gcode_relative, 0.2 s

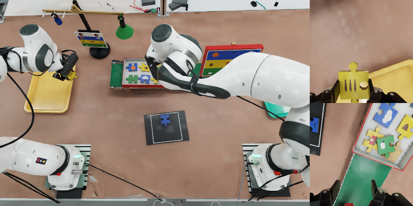R 405 -39 220, 12 -16 -98, 93 36 5, 61. L 444 530 139, -3 2 -100, -93 37 4, 51. Camera -39 29 1042, 32 3 -95, -1 -100 -3

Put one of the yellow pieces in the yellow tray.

T1 G91 G1 X14.9 Y19.8 Z-0.8 A-0.7 B0.1 C3.2 S61.4
T2 G91 G1 X-1.7 Y25.7 Z-3.8 A0.2 B0.1 C4.1 S10.5
